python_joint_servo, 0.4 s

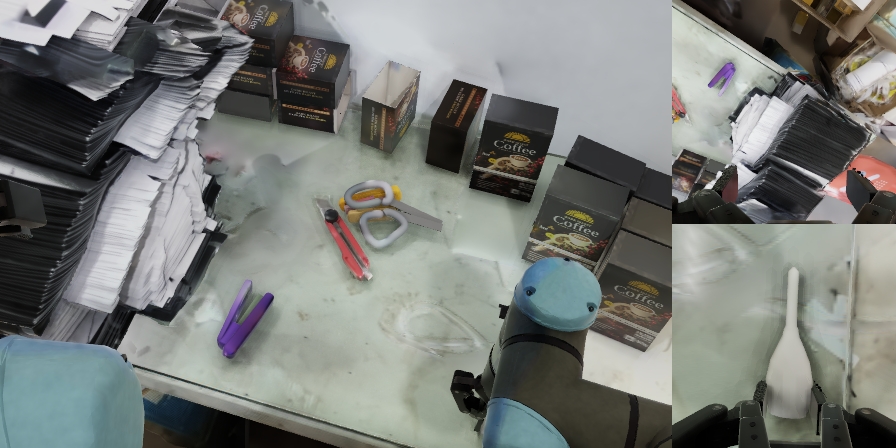R joints 55 -112 158 -135 -90 180, 246 -217 17, -1 1 -100, -57 -82 0, 37. L joints 72 -128 111 -104 -83 -16, 373 262 441, 51 -3 -86, 1 100 -3, 88. Camera -22 74 893, 58 -17 -80, -28 -96 0
right.servo_j([0.964, -1.959, 2.753, -2.351, -1.569, 3.147])
right.gripper.move(0.037)
left.servo_j([1.249, -2.228, 1.938, -1.817, -1.442, -0.278])
left.gripper.move(0.088)

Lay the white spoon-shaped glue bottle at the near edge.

right.servo_j([0.964, -1.964, 2.753, -2.345, -1.569, 3.148])
right.gripper.move(0.054)
